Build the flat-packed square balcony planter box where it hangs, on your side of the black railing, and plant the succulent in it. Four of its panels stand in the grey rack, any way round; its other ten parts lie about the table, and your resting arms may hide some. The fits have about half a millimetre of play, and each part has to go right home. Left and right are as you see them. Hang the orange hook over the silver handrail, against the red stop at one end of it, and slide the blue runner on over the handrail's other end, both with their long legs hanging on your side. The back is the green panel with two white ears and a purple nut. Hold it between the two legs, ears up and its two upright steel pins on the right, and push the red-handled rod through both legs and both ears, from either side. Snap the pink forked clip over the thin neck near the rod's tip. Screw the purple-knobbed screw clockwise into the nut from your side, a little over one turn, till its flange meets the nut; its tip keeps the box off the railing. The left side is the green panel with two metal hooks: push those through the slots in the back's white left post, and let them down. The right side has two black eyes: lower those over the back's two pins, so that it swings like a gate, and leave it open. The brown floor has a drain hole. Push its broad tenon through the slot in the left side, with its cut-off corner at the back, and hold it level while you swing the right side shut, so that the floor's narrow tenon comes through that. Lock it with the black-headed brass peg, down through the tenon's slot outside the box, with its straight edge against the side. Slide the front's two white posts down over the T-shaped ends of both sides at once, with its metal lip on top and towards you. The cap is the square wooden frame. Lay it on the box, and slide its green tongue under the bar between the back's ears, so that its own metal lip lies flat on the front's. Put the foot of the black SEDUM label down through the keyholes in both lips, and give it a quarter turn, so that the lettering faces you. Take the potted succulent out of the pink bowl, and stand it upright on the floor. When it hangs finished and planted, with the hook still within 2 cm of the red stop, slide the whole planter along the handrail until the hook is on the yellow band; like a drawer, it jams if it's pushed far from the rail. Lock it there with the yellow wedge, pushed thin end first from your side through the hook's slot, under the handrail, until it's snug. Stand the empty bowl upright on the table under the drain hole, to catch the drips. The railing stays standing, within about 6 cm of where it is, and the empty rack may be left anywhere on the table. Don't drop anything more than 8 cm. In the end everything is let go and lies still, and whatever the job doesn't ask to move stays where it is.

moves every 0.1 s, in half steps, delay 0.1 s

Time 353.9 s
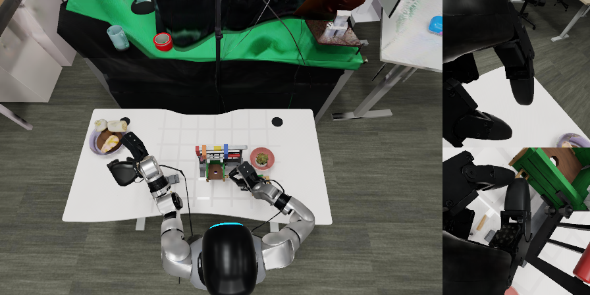C564 R503736325408538497510531594000e565705283 L402704332464568564593522529026e452697292

L515538497484504497500
L516536493484504497500
L517544489483504496500
L523558485478504492500
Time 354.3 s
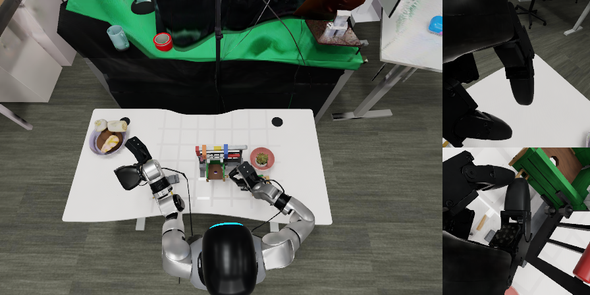C564 R503736325408538497510531594000e565705283 L405715330472578556595516526026e454699291

L516536493484504497500
L517536489484506497500
L518542481483506496500
L524554478480506493500
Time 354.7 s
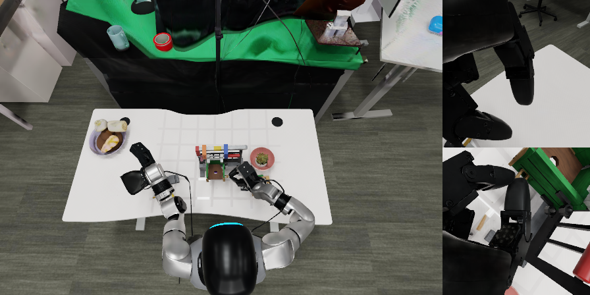C564 R503736325408538497510531594000e565705283 L408725326479586547596509525026e455702290

L516530490487504497500
L519532487487504497500
L522540480483506496500
L526550472480506493500
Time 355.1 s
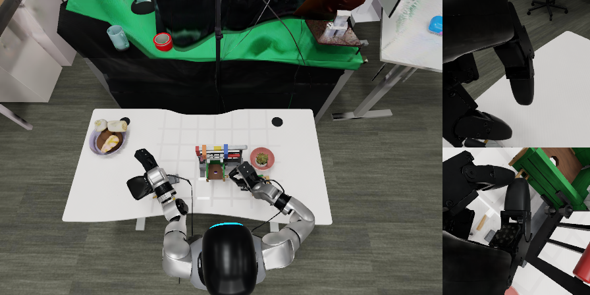C564 R503736325408538497510531594000e565705283 L412735322488591539597503524026e456705288

L517530483484506497500
L520530483484506497500
L522534477483506496500
L525538474481506495500
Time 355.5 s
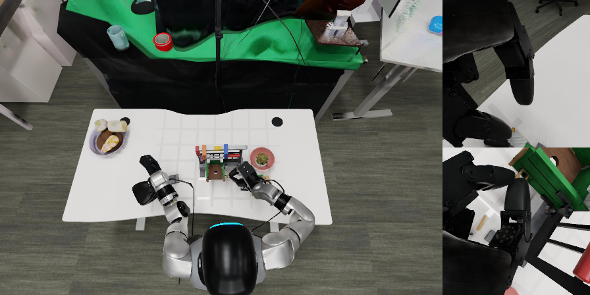C564 R503736325408538497510531594000e565705283 L416743317496595530597497524026e457707287

L515524482486506498500
L512518486489506501500
L509514486490506502500
L509512489490506502500
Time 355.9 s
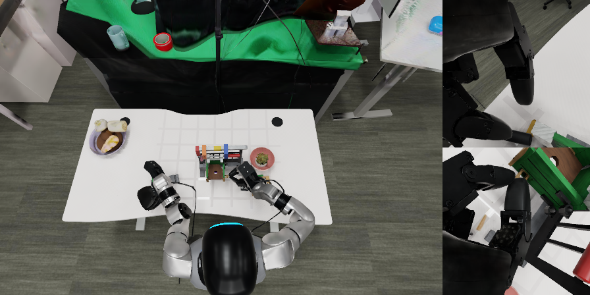C564 R503736325408538497510531594000e565705283 L420750312503598522596492525026e459709285

L505504494493508505500
L503502497493508505500
L501500498495508506500
L502498501496506505500
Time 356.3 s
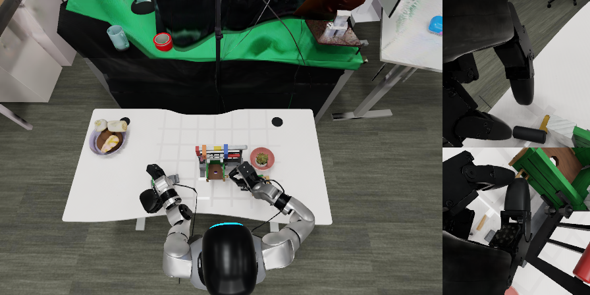C564 R503736325408538497510531594000e565705283 L422753310506598517596489525026e459710284

L501500498496506505500
L503502497495506506500
L501500498496508507500
L497496503498508509500
